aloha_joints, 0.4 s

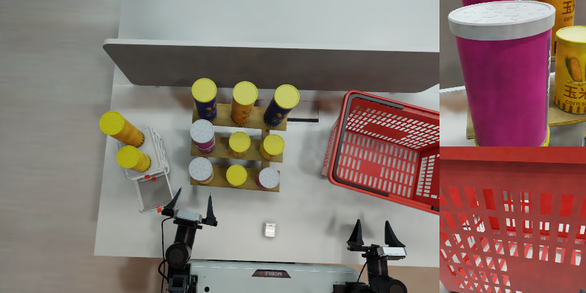R joints 1 1 0 1 1 2, 248 -302 172, 100 0 -4, 0 -100 -4, 88. L joints 0 45 19 23 10 1, 326 274 233, 98 -17 -8, -17 -99 0, 88. Camera 315 193 1079, 19 1 -98, 4 -100 -1
[-0.003, 0.781, 0.338, 0.404, 0.177, 0.024, 1.00, 0.012, 0.023, 0.002, 0.014, 0.011, 0.036, 1.00]

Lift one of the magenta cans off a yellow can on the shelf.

[-0.010, 0.814, 0.351, 0.452, 0.179, 0.017, 1.00, 0.012, 0.023, 0.002, 0.013, 0.011, 0.036, 1.00]
